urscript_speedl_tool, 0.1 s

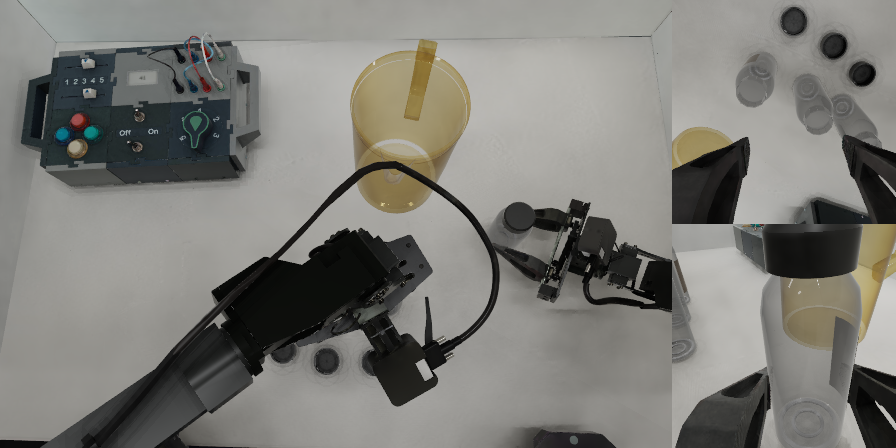R 225 754 187, -88 24 41, 41 -4 91, 45. L -3 596 68, 0 100 1, -89 0 -46, 67. Camera 835, -4 96 26, 100 4 0

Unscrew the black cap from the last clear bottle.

speedl(in_tool([0.021, -0.262, 0.053, 1.02, 0.20, -0.15]), a=5) # right
rq_move(127) # right
speedl(in_tool([0.063, -0.222, 0.086, 0.00, 0.00, 0.00]), a=5) # left
rq_move(0) # left
